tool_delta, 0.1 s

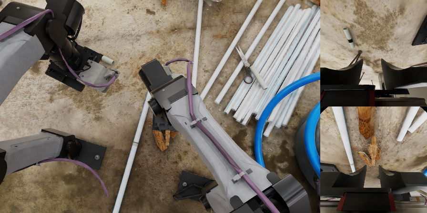R 22 632 53, 0 100 -1, 100 0 -6, 39. L -252 577 217, -1 100 -2, -45 -2 -89, 58. Camera 696, 0 98 18, 100 0 0

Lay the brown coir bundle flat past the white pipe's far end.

R500501521499499501497 L500500500500500500501
